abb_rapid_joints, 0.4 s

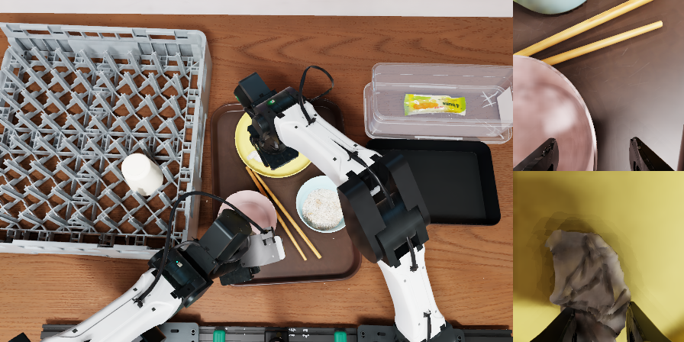R joints 36 133 104 -56 0 95, 386 17 24, 7 6 -100, -86 -50 -9, 27. L joints -44 67 23 -13 9 31, 175 47 57, 30 -48 -83, -94 -27 -19, 41. Camera 44 39 902, 32 1 -95, 1 -100 0
T_ROB_R: MoveAbsJ [35.7,133.1,104.1,-55.8,0.2,94.5], vmax, fine, tool0;
T_ROB_R: g_MoveTo 27.0;
T_ROB_L: MoveAbsJ [-44.4,66.8,22.9,-13.1,8.6,30.9], vmax, fine, tool0;
T_ROB_L: g_MoveTo 40.6;

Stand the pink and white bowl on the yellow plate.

T_ROB_R: MoveAbsJ [35.5,133.1,104.9,-55.7,0.3,94.4], vmax, fine, tool0;
T_ROB_R: g_MoveTo 12.8;
T_ROB_L: MoveAbsJ [-43.1,70.9,20.5,-7.5,9.4,32.1], vmax, fine, tool0;
T_ROB_L: g_MoveTo 40.4;
